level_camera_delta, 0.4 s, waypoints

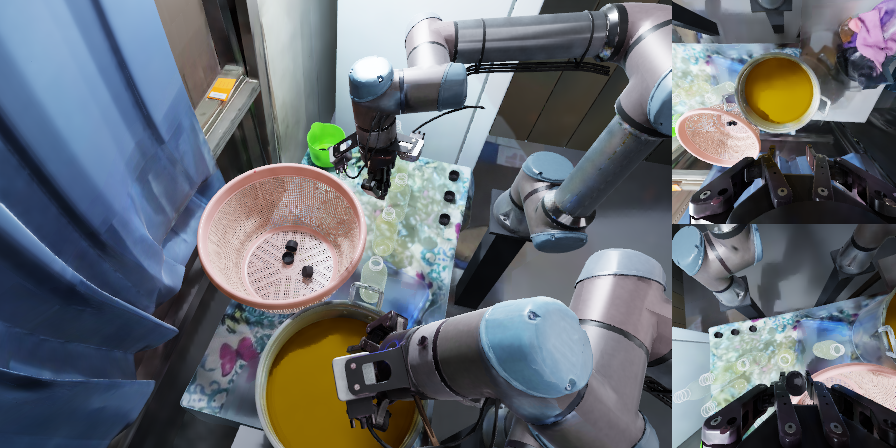R 102 747 585, 14 99 0, -45 6 -89, 32. L 19 594 146, -48 86 14, -27 0 -96, 52. Camera 1036, 0 84 55, 100 0 0

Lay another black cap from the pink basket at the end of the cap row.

R663631519497480510469 L500500500
